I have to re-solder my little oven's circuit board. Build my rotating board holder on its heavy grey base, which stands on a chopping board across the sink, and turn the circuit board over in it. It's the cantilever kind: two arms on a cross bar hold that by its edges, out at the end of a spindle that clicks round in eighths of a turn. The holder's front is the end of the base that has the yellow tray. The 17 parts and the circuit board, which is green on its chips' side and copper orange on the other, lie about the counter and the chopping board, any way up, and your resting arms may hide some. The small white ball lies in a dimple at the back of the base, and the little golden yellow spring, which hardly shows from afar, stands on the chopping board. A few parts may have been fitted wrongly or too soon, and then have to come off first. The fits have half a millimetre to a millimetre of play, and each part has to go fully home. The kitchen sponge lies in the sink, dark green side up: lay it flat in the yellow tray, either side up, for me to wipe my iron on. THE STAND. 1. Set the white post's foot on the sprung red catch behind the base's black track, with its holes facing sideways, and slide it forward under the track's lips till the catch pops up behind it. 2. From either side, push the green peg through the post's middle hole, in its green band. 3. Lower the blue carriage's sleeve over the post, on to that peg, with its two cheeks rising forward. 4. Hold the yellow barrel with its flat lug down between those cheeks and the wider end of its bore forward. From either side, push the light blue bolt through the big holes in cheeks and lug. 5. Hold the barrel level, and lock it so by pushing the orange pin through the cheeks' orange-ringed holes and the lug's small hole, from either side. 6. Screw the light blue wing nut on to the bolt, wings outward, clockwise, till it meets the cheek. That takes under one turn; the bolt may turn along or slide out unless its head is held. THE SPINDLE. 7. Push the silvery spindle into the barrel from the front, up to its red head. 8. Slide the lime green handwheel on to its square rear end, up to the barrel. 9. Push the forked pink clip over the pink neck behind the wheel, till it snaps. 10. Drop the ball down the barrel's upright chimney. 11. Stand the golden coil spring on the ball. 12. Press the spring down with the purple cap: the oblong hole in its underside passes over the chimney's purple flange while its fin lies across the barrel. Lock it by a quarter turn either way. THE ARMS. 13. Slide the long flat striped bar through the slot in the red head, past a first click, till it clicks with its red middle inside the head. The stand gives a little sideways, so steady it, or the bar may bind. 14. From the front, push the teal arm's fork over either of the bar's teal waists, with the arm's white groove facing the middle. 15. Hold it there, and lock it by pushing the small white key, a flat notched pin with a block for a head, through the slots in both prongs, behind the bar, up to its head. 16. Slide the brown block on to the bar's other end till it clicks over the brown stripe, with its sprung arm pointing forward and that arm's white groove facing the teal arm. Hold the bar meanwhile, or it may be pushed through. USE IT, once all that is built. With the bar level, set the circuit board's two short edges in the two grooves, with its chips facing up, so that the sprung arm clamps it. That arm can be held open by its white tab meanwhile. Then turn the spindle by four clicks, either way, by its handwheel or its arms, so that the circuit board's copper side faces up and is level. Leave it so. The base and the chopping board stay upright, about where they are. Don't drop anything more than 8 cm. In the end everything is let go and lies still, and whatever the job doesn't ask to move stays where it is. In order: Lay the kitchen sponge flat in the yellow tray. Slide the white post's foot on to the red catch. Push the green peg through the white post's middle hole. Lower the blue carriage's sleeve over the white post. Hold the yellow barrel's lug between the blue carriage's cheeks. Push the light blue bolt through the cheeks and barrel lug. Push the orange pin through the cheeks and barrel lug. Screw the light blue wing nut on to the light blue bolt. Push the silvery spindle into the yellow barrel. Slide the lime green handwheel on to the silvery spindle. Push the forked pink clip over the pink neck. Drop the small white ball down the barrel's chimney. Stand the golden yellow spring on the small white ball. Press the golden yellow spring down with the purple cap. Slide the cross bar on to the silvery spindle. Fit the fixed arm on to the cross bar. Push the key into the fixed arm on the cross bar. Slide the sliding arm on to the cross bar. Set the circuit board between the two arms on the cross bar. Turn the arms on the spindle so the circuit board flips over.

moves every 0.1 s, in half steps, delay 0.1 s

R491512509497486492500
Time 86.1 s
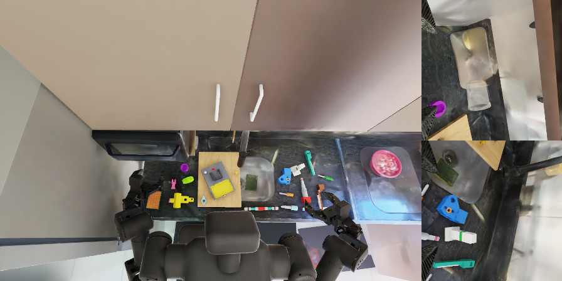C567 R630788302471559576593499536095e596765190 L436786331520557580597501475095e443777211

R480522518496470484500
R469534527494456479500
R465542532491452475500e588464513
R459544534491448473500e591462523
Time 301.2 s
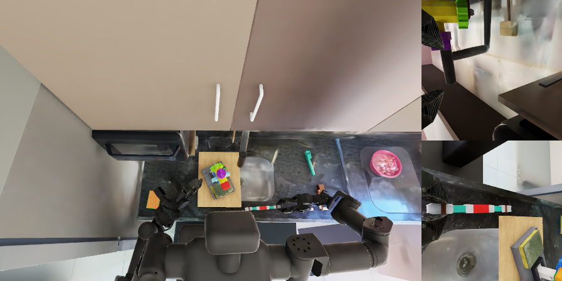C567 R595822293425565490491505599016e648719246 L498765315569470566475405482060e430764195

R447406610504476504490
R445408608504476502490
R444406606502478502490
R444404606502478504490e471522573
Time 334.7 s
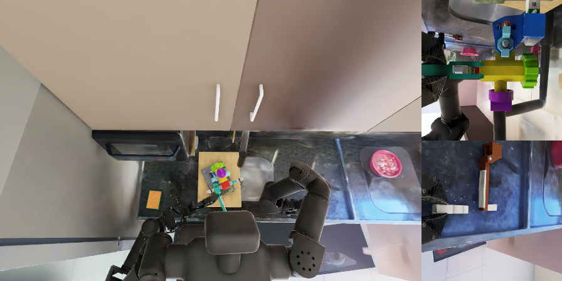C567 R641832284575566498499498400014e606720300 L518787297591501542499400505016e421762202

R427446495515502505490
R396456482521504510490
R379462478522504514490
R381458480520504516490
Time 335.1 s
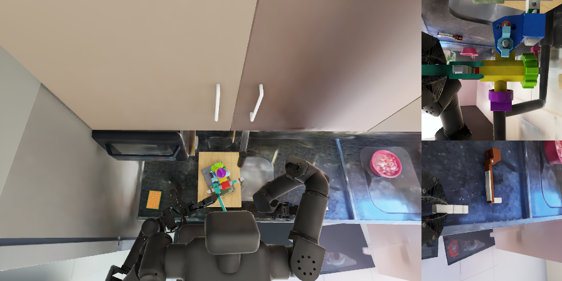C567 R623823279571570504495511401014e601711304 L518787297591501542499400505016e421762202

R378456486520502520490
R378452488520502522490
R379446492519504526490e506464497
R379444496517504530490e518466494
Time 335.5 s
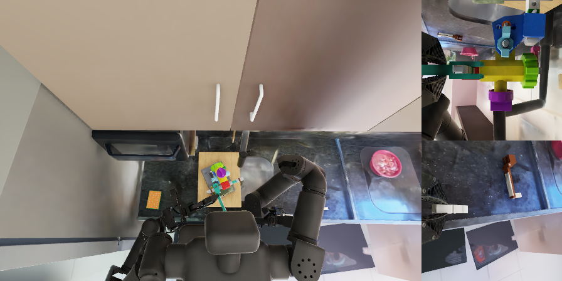C567 R601814276562577511490522403014e596705306 L518787297591501542499400505016e421762202

R380442502516506537490
R382438508516504539490
R385432520514506543490
R386430526513506545490
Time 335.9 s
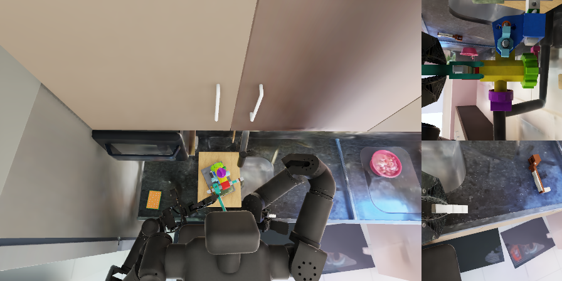C567 R575801276539591518478528406014e602696303 L518787297591501542499400505016e421762202

R389426539513510549490
R392422545509512553490e585474449
R399420556507516554490e596492440
R404424560506520556490
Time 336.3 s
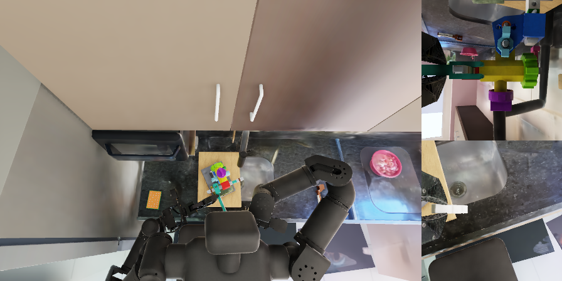C567 R553787283506598521462522410014e615689294 L518787297591501542499400505016e421762202

R410428565507526554490
R417432571507530550490
R419442570506536544490
R422450568506540542490
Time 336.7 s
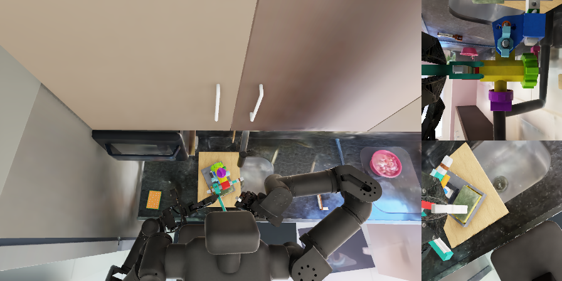C567 R535773296477594527438507422014e627691286 L518787297591501542499400505016e421762202

R431466553507538531490e503538508
R442478542508536521490e484542526
R444492522508532515490
R447498515509530509490
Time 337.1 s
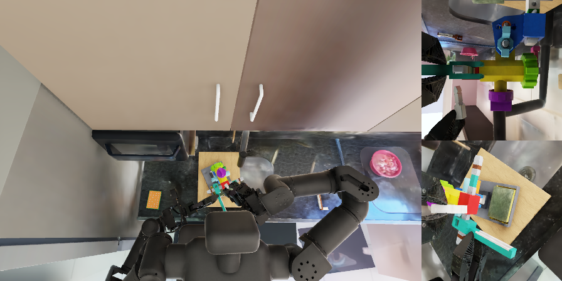C567 R523767307470586541418499443014e624697290 L518787297591501542499400505016e421762202

R448504507511530505490
R446508505512530503490
R459518494508516499490
R475524488502504500490
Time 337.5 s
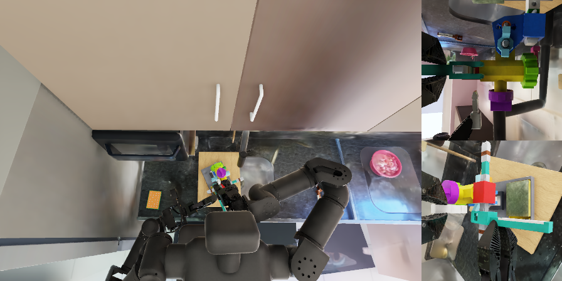C567 R514768309478582553408501460014e612702299 L518787297591501542499400505016e421762202

R492514497
R496504498
hold
hold
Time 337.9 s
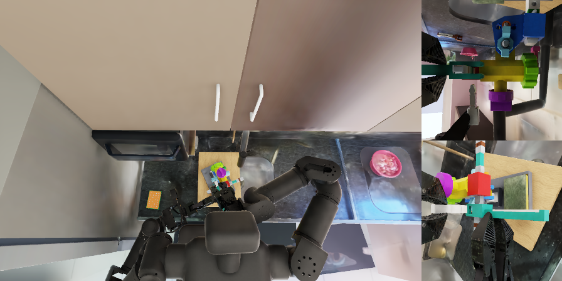C567 R514770308478582553408501461014e608704301 L518787297591501542499400505016e421762202

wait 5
R502504500502502500490
R502506498
R501510492502500502490
R499510494
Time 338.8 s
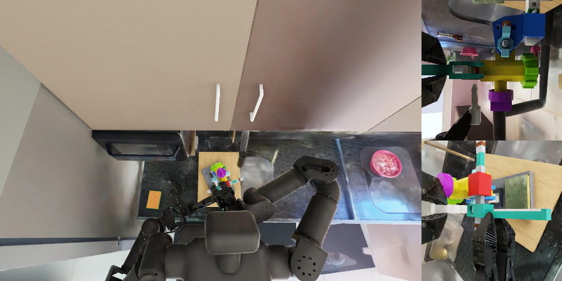C567 R513770309478580556407501462014e607705302 L518787297591501542499400505016e421762202

R503512492500500502490
R504508496e498494500
R504508496e496490502
R502506498
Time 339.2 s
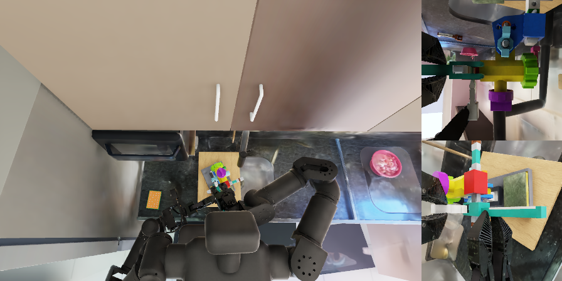C567 R514772308478580556407500463014e607706302 L518787297591501542499400505016e421762202

R500508498
R500510498502500500490
R500508496
R501510494e494492503
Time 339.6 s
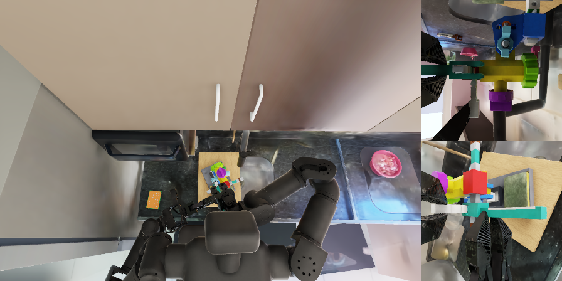C567 R514773308478579557407501463014e607706302 L518787297591501542499400505016e421762202

R500508498e496490502
R500508500
R500508498
R500508498
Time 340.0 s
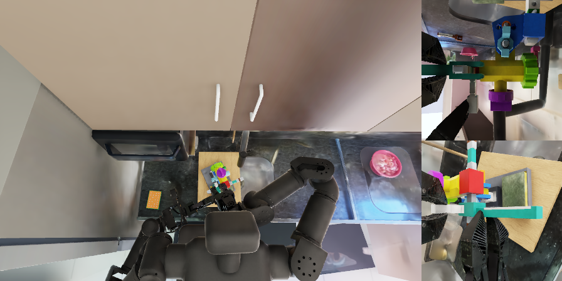C567 R514775308478579557407501463014e606706302 L518787297591501542499400505016e421762202

R500508498
R500508498
R500510498
R502512498
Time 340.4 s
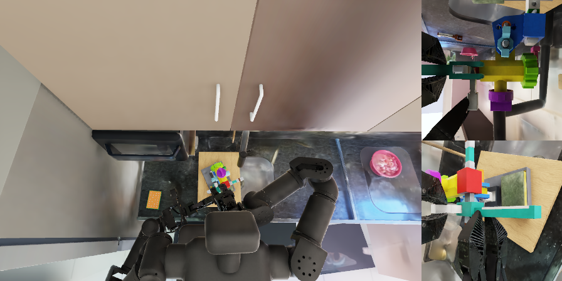C567 R514776308478579557407501463014e606706302 L518787297591501542499400505016e421762202

R502510498e498490500
R502510498e496490502
R502508498
R502510498
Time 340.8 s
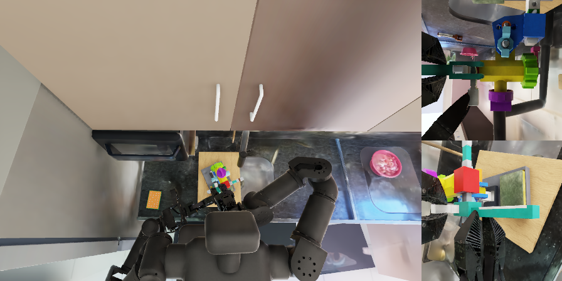C567 R514778308478579557407500463014e605706303 L518787297591501542499400505016e421762202

R502510496
R500510496
R500510496
R502510498
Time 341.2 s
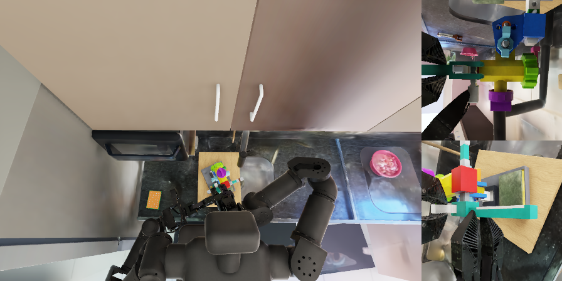C567 R514779308478579557407501463014e605707303 L518787297591501542499400505016e421762202

R502512498
R502512498
R502510498
R502510496
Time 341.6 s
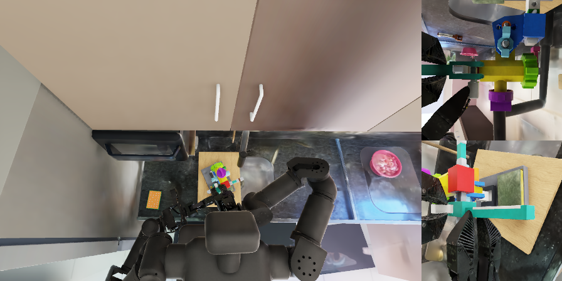C567 R514780308478579557407501463014e605707303 L518787297591501542499400505016e421762202

R502510496
R502512496e496494502
R502512498e496494502
R502510496
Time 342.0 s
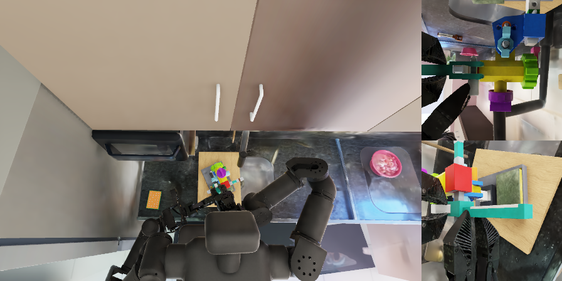C567 R514781308478579557407500463014e604708303 L518787297591501542499400505016e421762202

R502512496
R500500500500500500490
hold
hold
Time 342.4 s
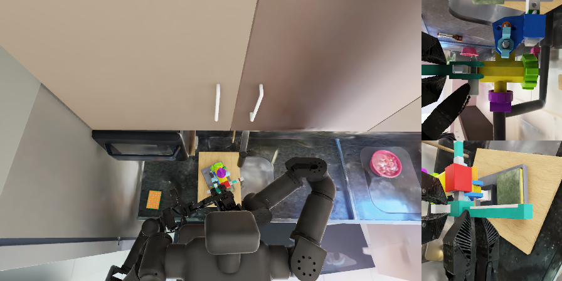C567 R513781308477579557407500463014e604707303 L518787297591501542499400505016e421762202

hold
hold
R500502500500500500514
R500502500500500500510
R500502500500500500508
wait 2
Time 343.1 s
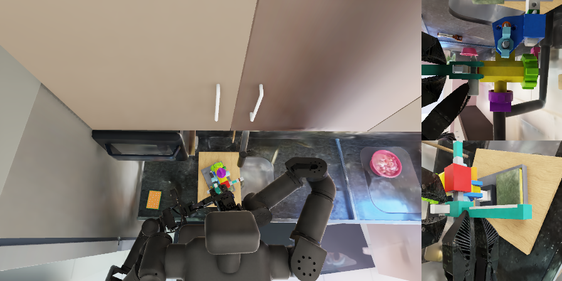C567 R514782308478579557407500463022e604707303 L518787297591501542499400505016e421762202

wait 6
R500480500
R500462500
R517454504496500498500
R533458511492502497500
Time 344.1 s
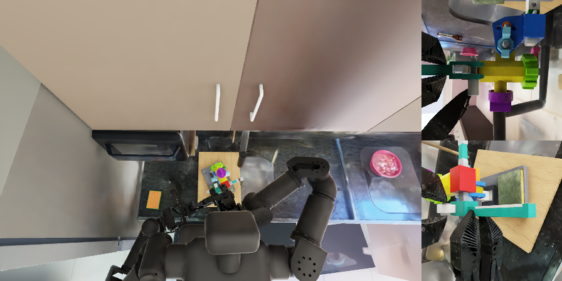C567 R514778307478580556407500463022e606704302 L518787297591501542499400505016e421762202

R559472522485506495505
R579488524481506494505
R606498532479510492507
R622502534477512492500e609500407
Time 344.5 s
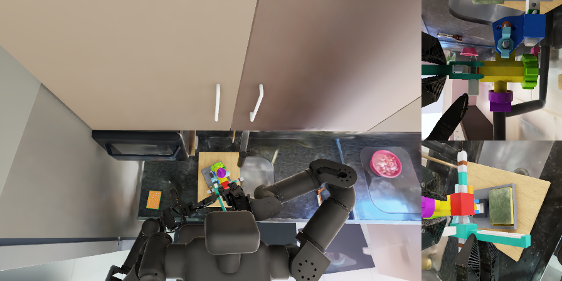C567 R529776309484589543407500464027e622697291 L518787297591501542499400505016e421762202

R630508533479512494505e602518397
R632518529482512498500
R633528521486510497500
R632532517488510499500
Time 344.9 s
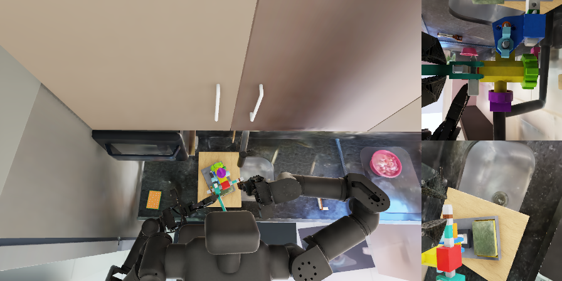C567 R555780314489595531405500469031e639699272 L518787297591501542499400505016e421762202

R630536513492508501505
R632538513494508501505
R629542507496508502505
R629546505498508502500
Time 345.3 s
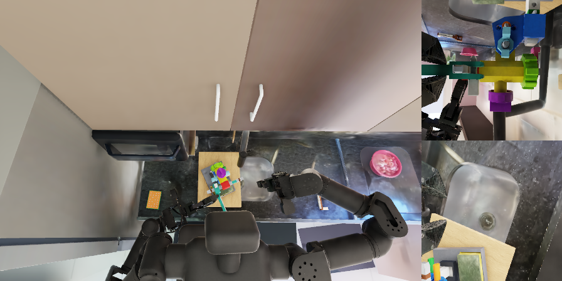C567 R580788316489596527404498471035e647704254 L518787297591501542499400505016e421762202

R628550497498508502500
R626550495500506504500
R624550494503506506505
R624552494502508504505
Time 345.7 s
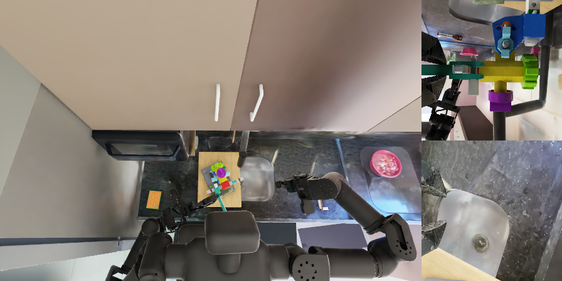C567 R605798317487595529404495473037e650707238 L518787297591501542499400505016e421762202

R624554490502508504505e500492444
R623554488502506504500e499484454
R631560479500506502500
R632562475498508502500
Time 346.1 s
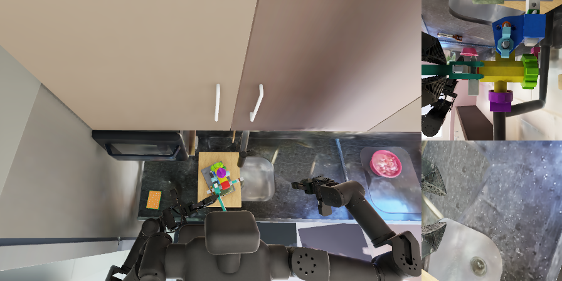C567 R629808317486593533403494475042e651707229 L518787297591501542499400505016e421762202

R625552483500510500500
R627550485500512498500
R627546487498512498500
R630544489494512497500
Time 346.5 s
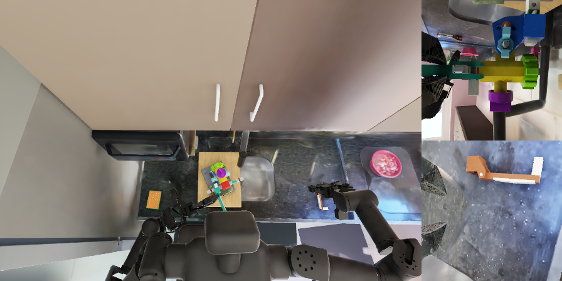C567 R654818315488593534402494482042e651707228 L518787297591501542499400505016e421762202

R604530496493510495500e502500542
R576520498495508494500
R536514494496504498500
R511508493
